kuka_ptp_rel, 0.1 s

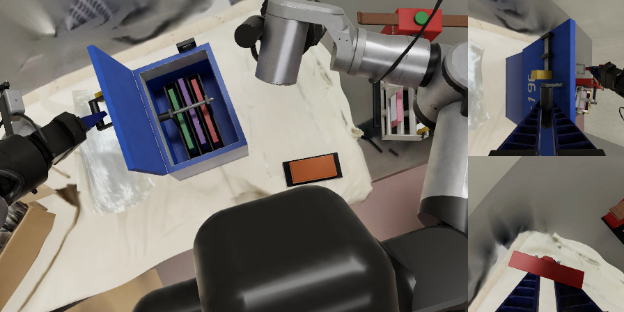R joints -71 -51 60 -99 -42 93 21, 508 -242 197, 49 -37 -79, -73 -67 -15, 19. L joints -13 63 4 -121 90 62 45, 399 174 275, 46 -63 -62, 5 -68 73, 16. Camera 125 9 1110, 16 -5 -99, -30 -95 0

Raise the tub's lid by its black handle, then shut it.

R: PTP_REL {A1 -0.04, A2 1.44, A3 0.42, A4 3.48, A5 0.35, A6 1.20, A7 1.75}
R: GRIP(0.0)
L: GRIP(0.0)
